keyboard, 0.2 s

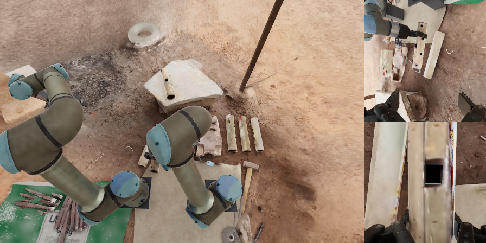R -160 1198 397, -7 100 0, 99 7 -13, 59. L -534 875 582, 71 71 -2, -71 71 -5, 87. Camera 1287, 0 87 50, 100 -1 0

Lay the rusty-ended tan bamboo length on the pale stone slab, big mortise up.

R> d25 r41 w25 q1 x40 L> d24 f21 w3 k3 e3 j3
